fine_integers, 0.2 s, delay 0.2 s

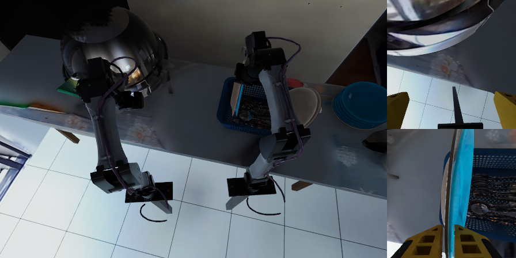R 359 -189 312, 47 7 -88, -20 -96 -18, 8. L 277 270 310, 45 -3 -89, -1 -100 2, 93. Camera -186 26 934, 47 -1 -88, -5 -100 -2
35909,-18854,31178,-29040,3602,-7166,807,27680,27011,30955,30352,-142,7136,9295

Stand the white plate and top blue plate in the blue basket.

36637,-18924,28001,-28467,3487,-7028,0,27673,27010,30961,30350,-145,7136,9300
